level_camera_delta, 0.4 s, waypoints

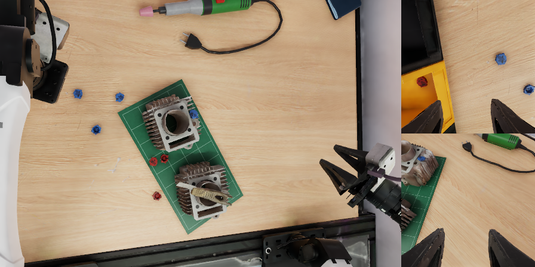R 460 494 -43, -49 64 59, 76 -1 65, 41. L -91 592 102, 4 100 8, 95 -1 -32, 42. Camera 714, 33 94 1, 94 -33 0

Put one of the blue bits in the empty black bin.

R500500500500500500501 L547551490492495503500
